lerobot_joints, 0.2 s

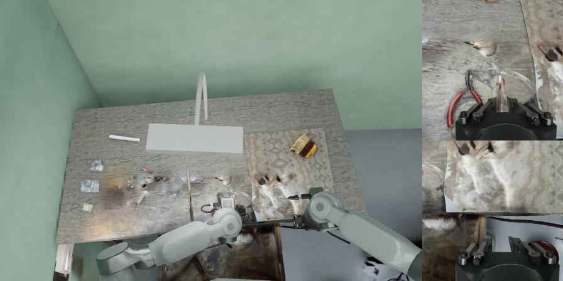R joints 28 22 -87 110 136 -41 47, 392 -284 106, 8 5 -100, 15 -99 -3, 31. L joints 27 -74 41 -87 -97 16 -69, 476 -53 17, 49 -10 -87, 6 -99 15, 20. Camera 65 9 1406, 45 3 -89, 5 -100 -1
{"right_j1.pos": 27.9, "right_j2.pos": 21.8, "right_j3.pos": -86.7, "right_j4.pos": 110.1, "right_j5.pos": 135.5, "right_j6.pos": -41.2, "right_j7.pos": 47.0, "right_grip.pos": 35, "left_j1.pos": 26.6, "left_j2.pos": -73.9, "left_j3.pos": 40.5, "left_j4.pos": -87.1, "left_j5.pos": -96.5, "left_j6.pos": 16.4, "left_j7.pos": -69.2, "left_grip.pos": 23}

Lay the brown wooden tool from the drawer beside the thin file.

{"right_j1.pos": 27.9, "right_j2.pos": 21.8, "right_j3.pos": -86.7, "right_j4.pos": 110.1, "right_j5.pos": 135.5, "right_j6.pos": -41.2, "right_j7.pos": 47.0, "right_grip.pos": 36, "left_j1.pos": 25.8, "left_j2.pos": -73.8, "left_j3.pos": 41.4, "left_j4.pos": -87.2, "left_j5.pos": -97.2, "left_j6.pos": 15.8, "left_j7.pos": -69.4, "left_grip.pos": 24}
